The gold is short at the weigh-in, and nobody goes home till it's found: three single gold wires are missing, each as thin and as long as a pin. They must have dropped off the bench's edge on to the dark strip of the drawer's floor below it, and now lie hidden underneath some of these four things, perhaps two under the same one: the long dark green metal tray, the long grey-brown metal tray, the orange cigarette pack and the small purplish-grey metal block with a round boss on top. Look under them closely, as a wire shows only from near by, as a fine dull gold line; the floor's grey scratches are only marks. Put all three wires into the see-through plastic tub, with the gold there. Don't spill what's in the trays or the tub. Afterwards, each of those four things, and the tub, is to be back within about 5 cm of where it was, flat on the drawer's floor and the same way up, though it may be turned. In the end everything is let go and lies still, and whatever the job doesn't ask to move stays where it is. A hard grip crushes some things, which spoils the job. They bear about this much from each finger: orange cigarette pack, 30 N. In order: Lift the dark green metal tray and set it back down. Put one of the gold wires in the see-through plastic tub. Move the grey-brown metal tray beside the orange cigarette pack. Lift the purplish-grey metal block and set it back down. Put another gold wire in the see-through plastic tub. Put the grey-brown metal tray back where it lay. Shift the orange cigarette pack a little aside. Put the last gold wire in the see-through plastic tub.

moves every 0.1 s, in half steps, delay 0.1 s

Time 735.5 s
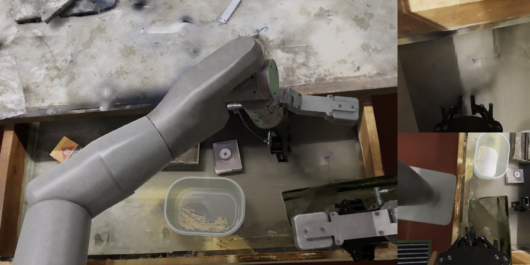C566 R524680277457590505489489599002e621607237 L509708327525597496488499401017e432633282

L496504508
L498504506e496484506
L498504506e496482508
L494502510
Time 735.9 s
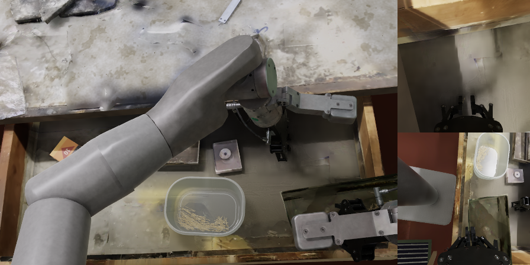C566 R524680277457590505489489599002e621607237 L509709328526597496489499401017e432632282

L496504504
L500506500
L502508500
L500508500
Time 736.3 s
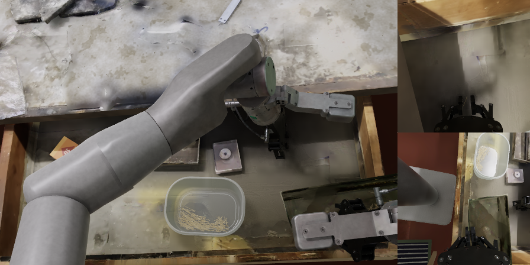C566 R524680277457590505489489599002e621607237 L508710329525597497489500401017e432631283

L500508498e498490504
L500510498e498490504
L496510502
L500500500
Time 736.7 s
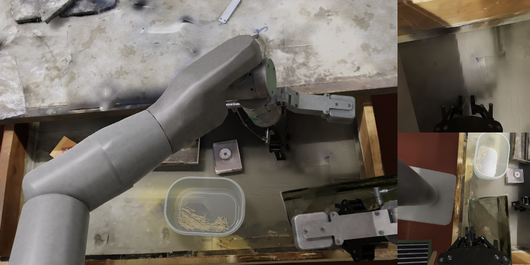C566 R524680277457590505489489599002e621607237 L509711329526596496488499401016e432630283

hold
hold
hold
L500504500
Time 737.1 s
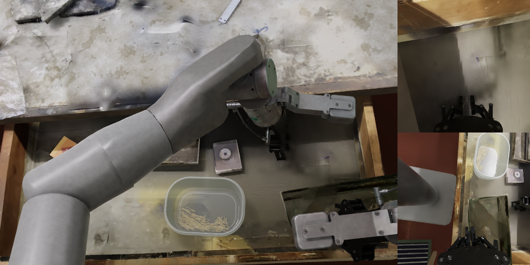C566 R524680277457590505489489599002e621607237 L509711329525597497489499401015e433629283

L500508500
L500508500500500498496
L500510500
L498510498498500500494
L498510498
L498512498500500500491
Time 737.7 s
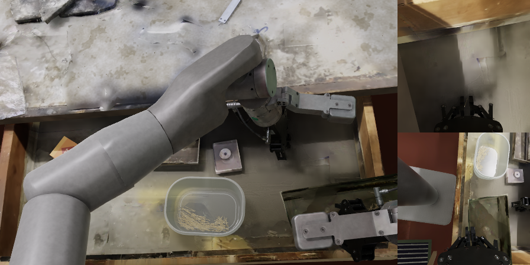C566 R524680277457590505489489599002e621607237 L509711329526596496488499401009e433630283

L496510498500500500493
L496508498e500492502
L496508498e500492504
L493492484
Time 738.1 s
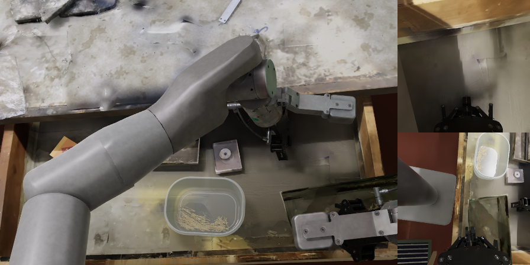C566 R524680277457590505489489599002e621607237 L510711329527596496488499401001e432629283

L493476470
L490452456
L486438451
L474420449
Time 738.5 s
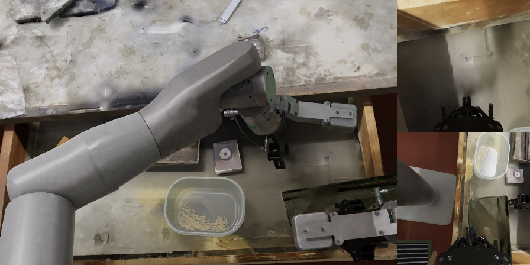C566 R524680277457590505489489599002e621607237 L508706322525597496489499401001e426626283

L464408450
L477438473
L494476494e486480501
Le498488502
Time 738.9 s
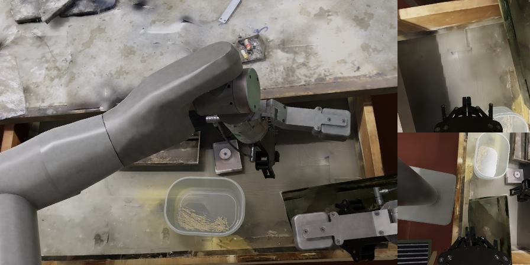C566 R524680277457590505489489599002e621607237 L503693314526596496488499401001e416621282

hold
hold
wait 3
Le500498500
L500500498502498498500e494498498
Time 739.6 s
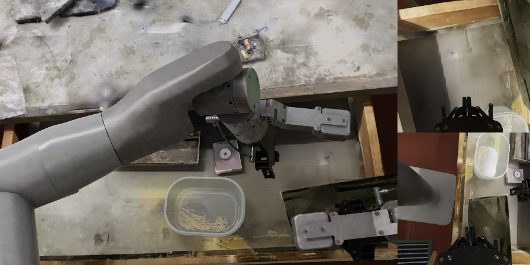C566 R524680277457590505489489599002e621607237 L503693314526596496488499401001e416620282

L500500500502498496500e488500497
L498502498502496494500e482500493
L500502498504494490500e475500489
L498504494503492488500e467500485
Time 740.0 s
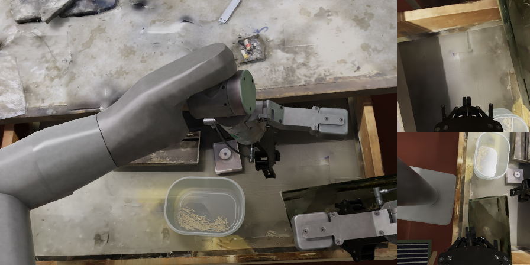C566 R524680277457590505489489599002e621607237 L503692314530595498490501400001e414620281

L496504492503490486500e463500484
L494504490505486484500e459498480
L492504490503484484500e457498478
L487502489503482486500e457498476
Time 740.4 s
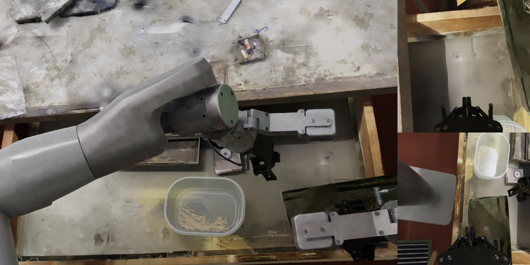C566 R524680277457590505489489599002e621607237 L503692314540592504499505400001e407619278

L484500491503478486500e455498472
L479500487501476486500e453498470
L471500487499472488500e452496466
L467502485499470488500e454494464
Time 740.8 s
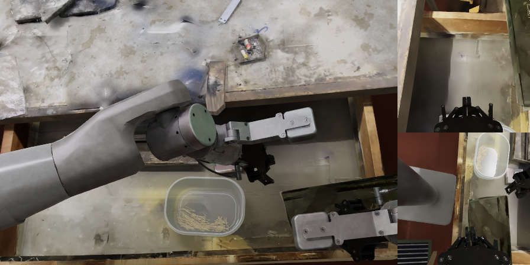C566 R524680277457590505489489599002e621607237 L500692312548587513516506401001e398618273

L461502484498468490500e454494462
L453506480496466494500e456494462
L449506480496466498500e460494462
L445508476494466500500e462494462
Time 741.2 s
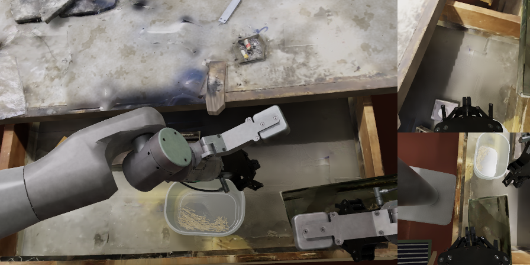C566 R524680277457590505489489599002e621607237 L492691310549584524539504408001e390617266

L443510475494466500500e464492462
L441512471494468504500e468492461
L440512467492470506500e472494465
L444510466492474506500e474494467
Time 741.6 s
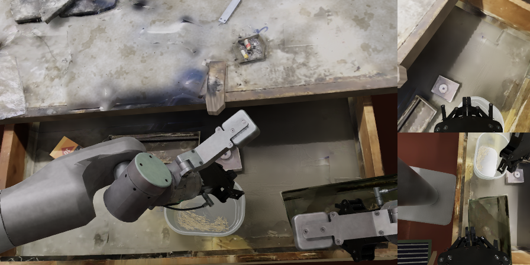C566 R524680277457590505489489599002e621607237 L481693306541586531559501419001e383616259

L446512466492476506500e479494469
L455512468492480506500e483494475
L463510472492484506500e487496481
L471506479494488504500e489498484
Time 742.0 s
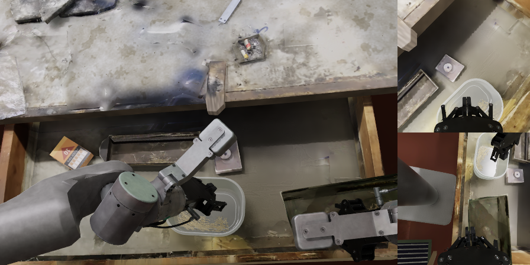C566 R524680277457590505489489599002e621607237 L472695300533589533571500429001e379615253

L481504485496492504500e493498488
L490504490e498500496
L496502494
L498502494
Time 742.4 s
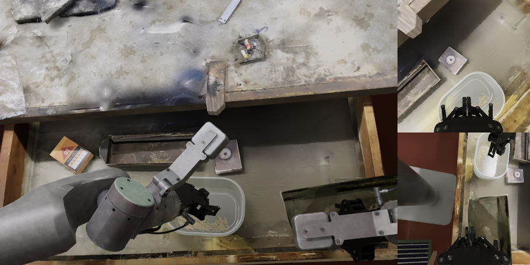C566 R524680277457590505489489599002e621607237 L469695299530590533574500432001e378614252

L498502494
L498502494
L498502494
L498502496
hold
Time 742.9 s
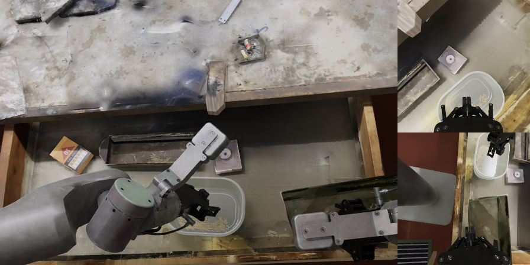C566 R524680277457590505489489599002e621607237 L469695298530590532574500432001e378614252

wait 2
L498512500
L496524498
L496532498
L498532498
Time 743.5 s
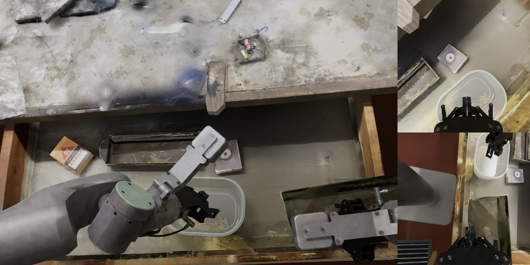C566 R524680277457590505489489599002e621607237 L468698298529590533574501432001e378615252

L498530498
L498530498
L496532498
L496532498
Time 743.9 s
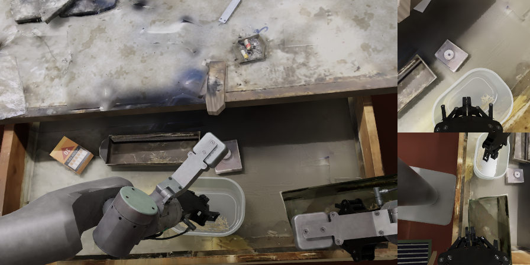C566 R524680277457590505489489599002e621607237 L468704298529590533574500432001e379617252

L498518498500500500514
L500506498500500500511
L502500500500500498508
hold
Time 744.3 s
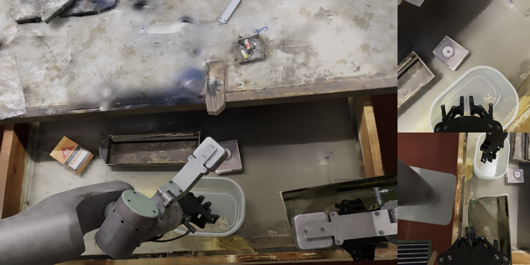C566 R524680277457590505489489599002e621607237 L468707297529590532574500433011e379618252

hold
hold
L500470502
L500440502
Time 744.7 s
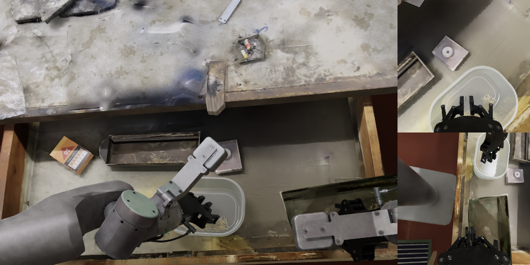C566 R524680277457590505489489599002e621607237 L468707297530590532574499433011e379617252

L502422510
L502422510
L481418521504500500513
L459412534504500500513
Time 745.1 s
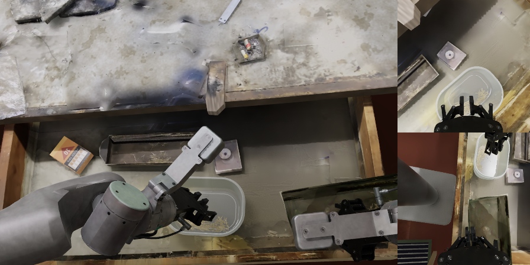C566 R524680277457590505489489599002e621607237 L467694296530590531574499432013e377613249

L442410547504498500509
L436408553
L458442540
L483474523
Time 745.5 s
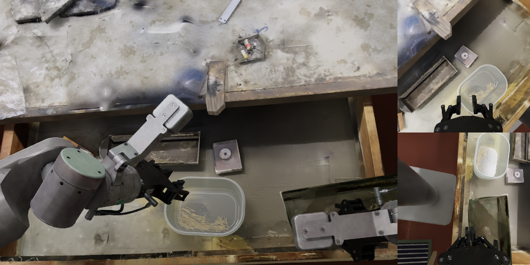C566 R524680277457590505489489599002e621607237 L457678303530590531574499432023e373607241

L500496502
L500496502
L500496502
L500496502
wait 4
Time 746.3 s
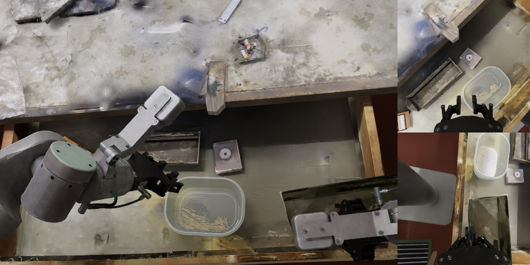C566 R524680277457590505489489599002e621607237 L456676305529590532574500433023e372607240

hold
L502498504e500500500
L507496512504502496500e500502502
L511494526508502492500e500506502
L514492535508500490500e502508502
L516488543511502487500e502512506
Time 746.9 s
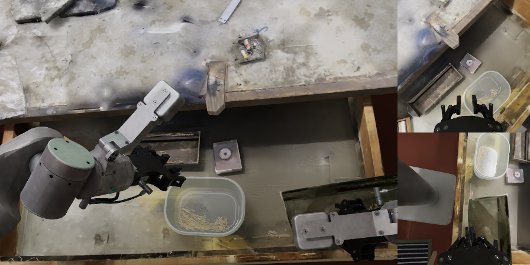C566 R524680277457590505489489599002e621607237 L458675308533587535573500432023e372607240

L522482551515506485500e502514504
L523480555515508483500e502516506
L523478559517510483500e504520506
L519478557519512483500e504522504
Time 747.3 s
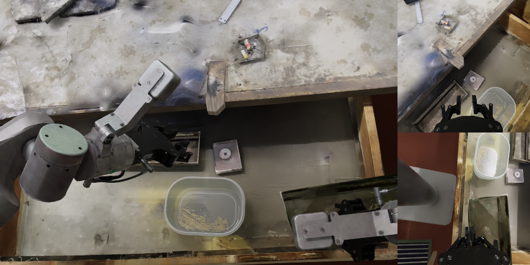C566 R524680277457590505489489599002e621607237 L462670319545578543569500428023e373610241

L516480551519516485500e504524504
L510484546518520489500e504526502
L504490538518524493500e504528502
L495500530518524497500e504528498
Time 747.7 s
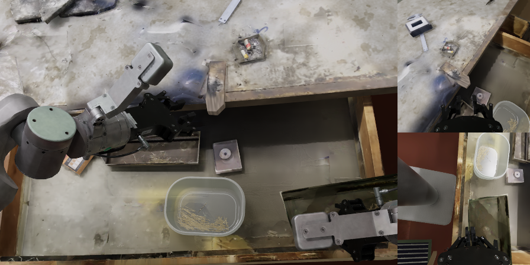C566 R524680277457590505489489599002e621607237 L465664329558567547558506419023e373614241

L485512519514526501500e504528496
L474526507510528506500e504530494
L462538500509528512500e504530492
L452552490505528516500e504530490
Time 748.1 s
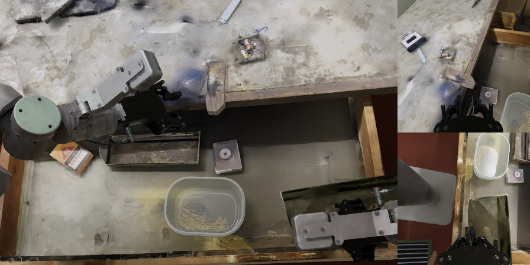C566 R524680277457590505489489599002e621607237 L462666332565564541539517410023e374620241

L441562481501526520500e503528488
L431570475495524522500e503526488
L424574467491522524500e503524488
L418574464489518525500e503522486
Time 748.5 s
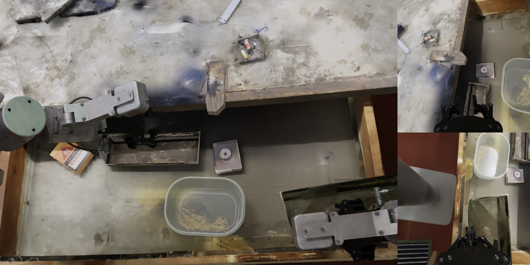C566 R524680277457590505489489599002e621607237 L449678328561574528517522404023e375625238

L418570460487516525500e501520486
L420564460487514523500e501518488
L428554463487512521500e501516488
L438544467489508517500e502514490
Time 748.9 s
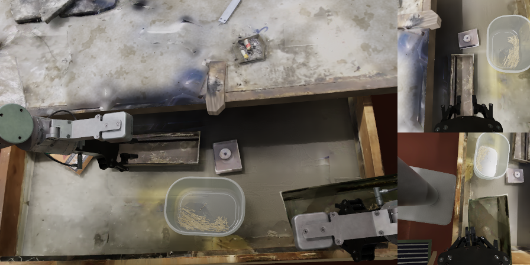C566 R524680277457590505489489599002e621607237 L433691320549586515502516401023e375628236

L457532474491506512500e502510492
L473522483494502506500e502506496
L492510492e500504498
L498506496
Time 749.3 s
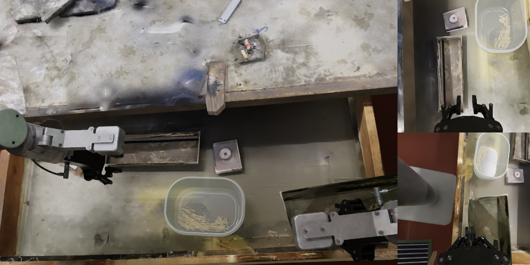C566 R524680277457590505489489599002e621607237 L425696316543590509497511401023e375630235

L498504498
L500504498
L500504498
L500504498
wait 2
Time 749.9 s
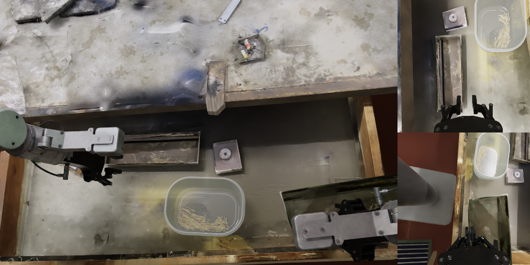C566 R524680277457590505489489599002e620608238 L425697316543590509497511401023e375630234

hold
R493500512e493504516
R468502541500502500499e474512551
R437504573500504500499e450520590
R412502586502504500499e429522609
R407498574e424518600
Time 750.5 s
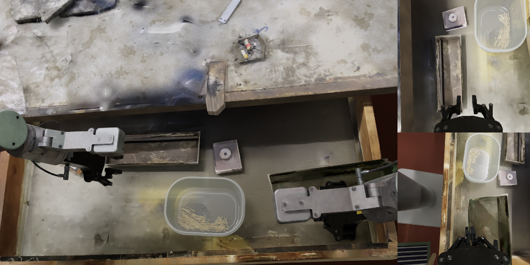C566 R517681287457590506493490599002e615610248 L425697316543590509497511401023e375630234

R428494547e443510567
R465496522e473504529
R488498507
R496498502
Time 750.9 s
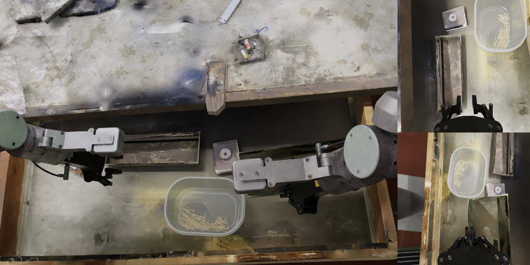C566 R506681295457590506492490599002e606612260 L425697316543590509497511401023e375630234

R498498502
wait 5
R498504508500502502499e496504502
R493520530e488506511
R492544554496504502499e475512523
R495566572496506500499e463516532
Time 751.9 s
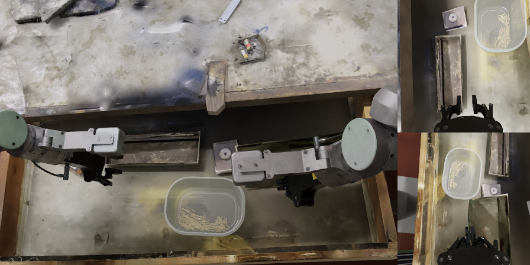C566 R505683300456589507494489599002e604613262 L425697316543590509497511401023e375630234

R500578582496506498499e455518534
R504580584e453518534
R507574574500504498499e455518528
R511562558e463514522
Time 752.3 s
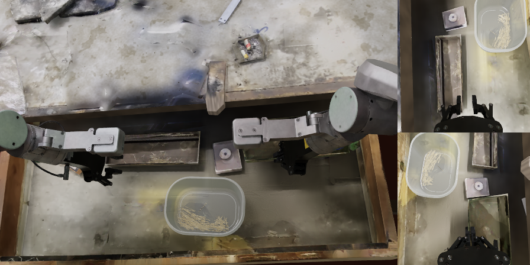C566 R505696317456590508497490599002e596616268 L425697316543590509497511401023e375630234

R508542534500502496499e475510513
R503520512e488506507
R498506498
R500504494
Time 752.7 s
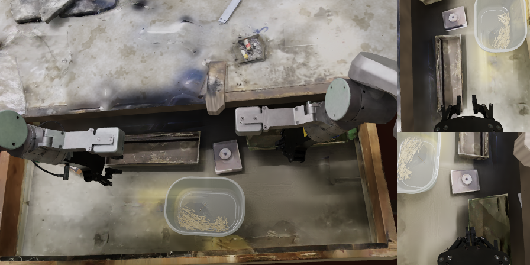C566 R506703324458590509498489599002e591617270 L425697316543590509497511401023e375630234

R502504496
R502504496
R502502496
hold
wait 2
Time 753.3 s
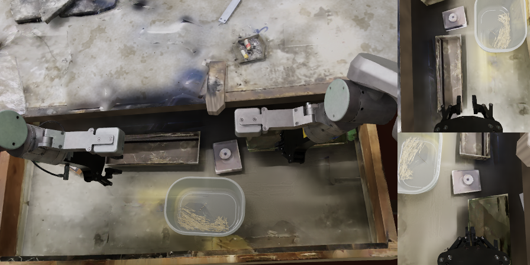C566 R506703323458590509498489599002e591617270 L425697316543590509497511401023e375630234

hold
R500510502 L504510504
R500518504 L508520510
R500524504 L512526509
R498514504 L508514508e501488516
R498512502 L508514508e499484516
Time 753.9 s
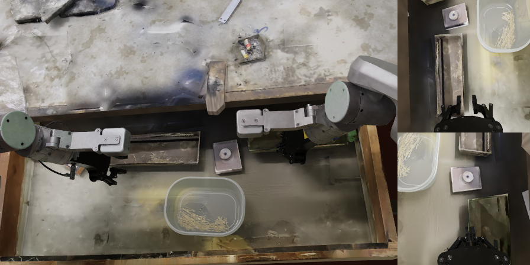C566 R506706324458590508498490599002e591619270 L426701317543590509497511401023e377632236

R496510504 L503518512
R496514502 L509524514
R496510502 L508514510
R498506500 L512512503e501492512
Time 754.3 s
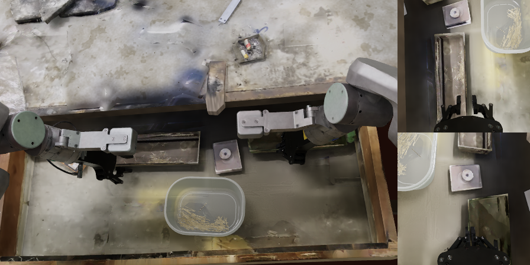C566 R506708324458590508498490599002e590620270 L428705319543590509497511401023e377632238

R498504502 L516516501e501490512
R498504502 L516520499
R498506502 L518518501
R496504500500498502523 L512510501498498500477
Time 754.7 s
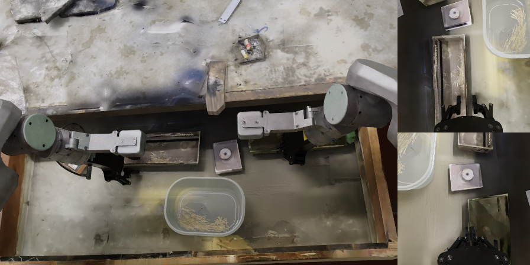C566 R506709324458590509498490599002e589620270 L431708319543590509497511401023e378632240

R498502500500500502523 L504504500498498500477
R498502498500500500518 L500500500500500500487
hold
hold
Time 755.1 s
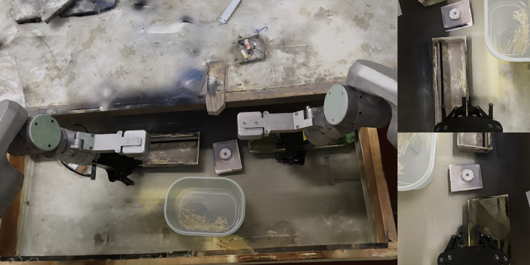C566 R506709324457590509498490599024e589620270 L432709319543590508498510401002e378633241

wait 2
R500488500 L500498500
R500476500 L500496500
R500476502 L500496500e494484504
R500474502 L502492502e494482506
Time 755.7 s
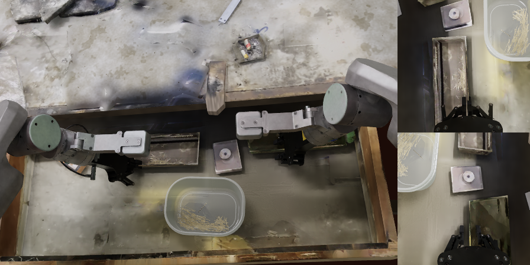C566 R505707324458590508498490599024e590619270 L432709319543590508498510401002e378632241

R500472496 L498488502
R500474498 L500488502
R498470490 L500482502
R495464482 L502476502
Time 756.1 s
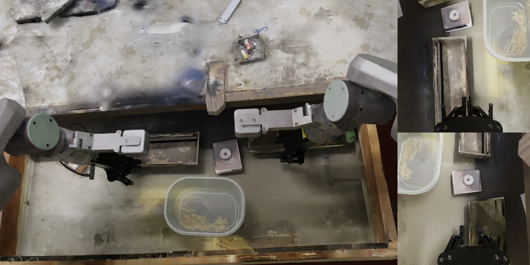C566 R505703323458590508498490599024e591617270 L432708319543590508498510401002e377630241

R493458478 L502468504
R493460480 L500466504
R493460478 L500464504e492474502
R493460478 L500464504e492472502
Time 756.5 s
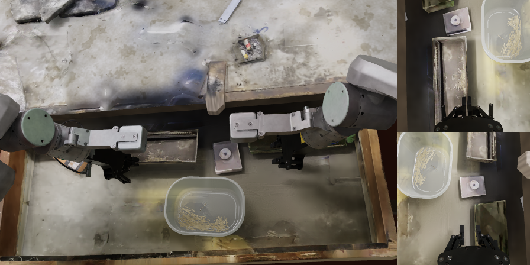C566 R504696318458590508498490599024e594615269 L432703318543590508498510400002e377628241

R496474490 L498478504
R500488500 L500490504
R502496504
R502496504
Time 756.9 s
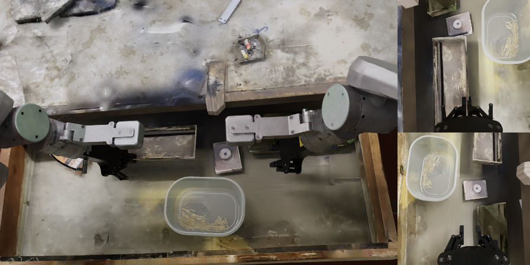C566 R503693315457590508498490599024e595614269 L432699319543590509498510401002e376625241

R500496504
R500496502
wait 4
L496500498e498496500
L486498495500502504499e494486498
L472496491502506508499e490472494
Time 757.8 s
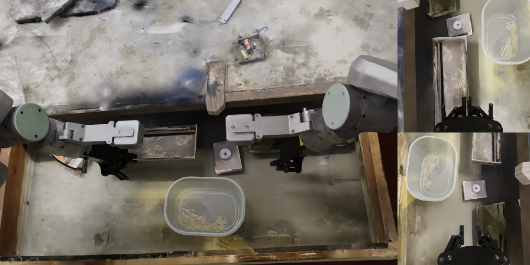C566 R503692316457590508498490599024e595613269 L431699319543590508498510401002e375624241

L459492488504508510499e485462489
L445492480502506510499e483454481
L433494471500504510499e481448473
L426494465500504508499e480448463
